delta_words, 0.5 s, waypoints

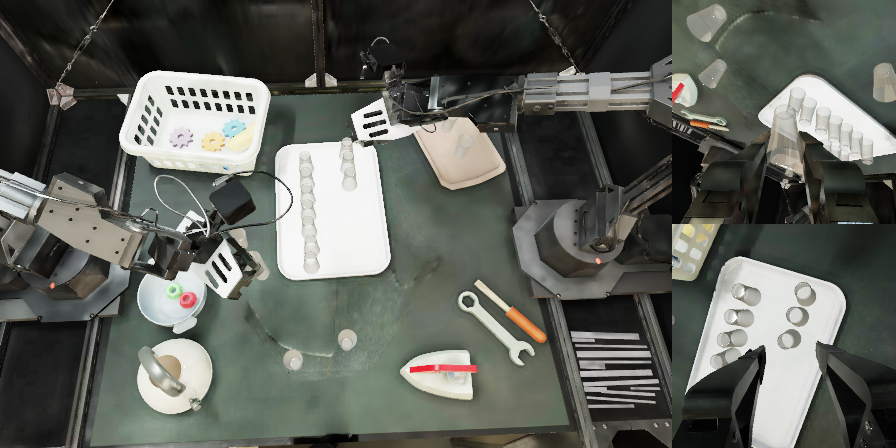R 59 670 478, -38 85 35, 88 22 43, 45. L -129 680 234, 55 81 17, -60 25 76, 32. Camera 842, 0 91 41, 100 0 0

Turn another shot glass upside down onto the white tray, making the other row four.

R right 54 up 82 away 45 tipaway 14 ccw 26 tipleft 18 open 1 L right 3 up 86 away 170 tipnear 16 ccw 13 tipright 24 close 5
